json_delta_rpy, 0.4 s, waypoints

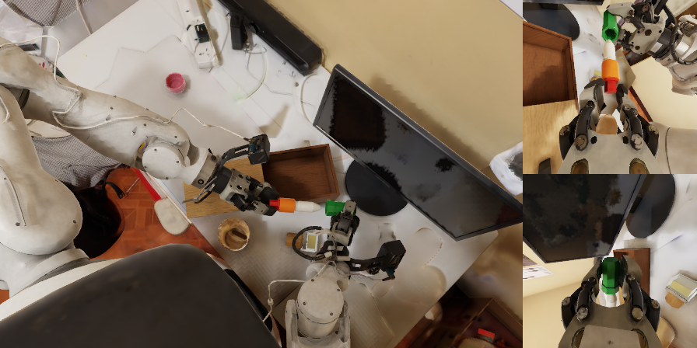R 450 15 177, 80 41 -44, -31 -35 -89, 31. L 321 123 175, 44 -81 -39, -49 -58 65, 20. Camera 200 -2 1041, 17 22 -96, 79 -61 0

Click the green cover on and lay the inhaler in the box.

{"right": {"position": {"x": -5.1, "y": 2.9, "z": 0.9}, "rotation": {"roll": 0.1, "pitch": 0.0, "yaw": -0.1}, "grip": 0.00}, "left": {"position": {"x": -0.2, "y": -0.1, "z": -0.2}, "rotation": {"roll": 0.0, "pitch": 0.0, "yaw": -0.1}, "grip": 0.00}}
